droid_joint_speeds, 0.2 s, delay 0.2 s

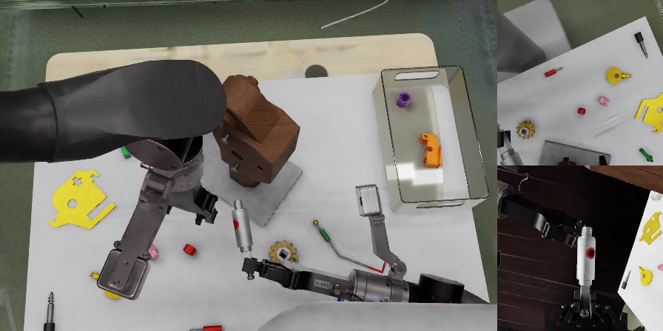R joints -10 42 -48 -104 86 13 32, 220 55 220, 25 97 3, 27 -4 -96, 11. L joints -112 34 130 -114 10 -38 -56, 295 148 239, -11 7 -99, 35 93 3, 40. Camera 112 64 964, 32 -1 -95, -3 -100 0

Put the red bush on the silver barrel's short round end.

[0.00, -0.01, 0.00, 0.02, 0.00, 0.00, 0.00, 1.00, 0.31, 0.25, 0.06, -0.02, 0.86, -0.07, 0.35, 0.44]
